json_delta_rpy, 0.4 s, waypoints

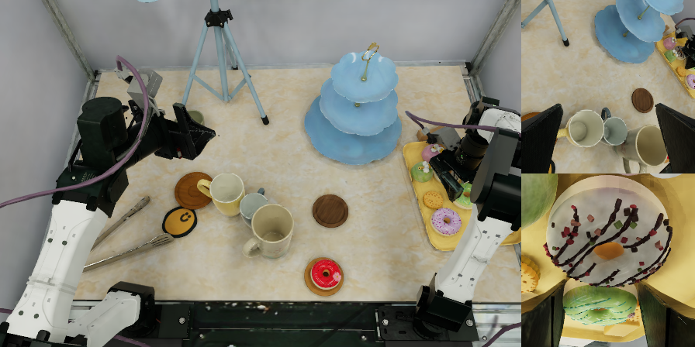R 322 -452 16, -1 -1 -100, 48 -88 1, 64. L 298 169 321, 74 -60 -31, -46 -79 41, 89. Camera -172 9 979, 49 4 -87, 1 -100 -4

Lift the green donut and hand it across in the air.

{"right": {"position": {"x": -3.5, "y": 2.8, "z": 30.5}, "rotation": {"roll": 0.4, "pitch": 0.5, "yaw": 1.1}, "grip": 0.68}, "left": {"position": {"x": 0.0, "y": 0.0, "z": 0.1}, "rotation": {"roll": 0.0, "pitch": -0.1, "yaw": 0.0}}}
